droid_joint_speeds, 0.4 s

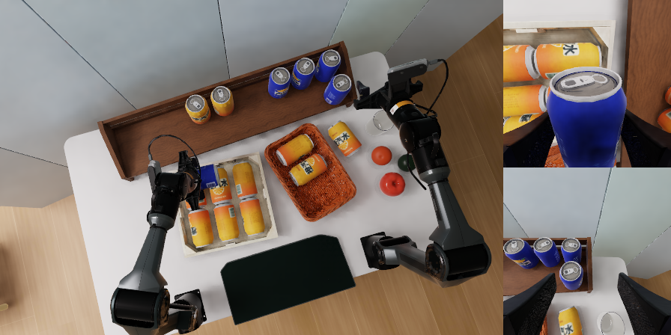R joints -5 83 -70 -2 30 -6, 435 -361 313, 77 -5 -63, -1 -100 7, 76. L joints -21 101 -71 -1 55 -110, 345 164 156, 13 -18 -97, 99 -7 14, 65. Camera 187 45 1152, 14 -4 -99, -28 -96 0

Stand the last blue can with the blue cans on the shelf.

[-0.09, 0.06, 0.27, -0.18, 0.51, 0.01, 0.24, 0.00, 0.00, 0.00, 0.01, 0.00, 0.00, 0.76]
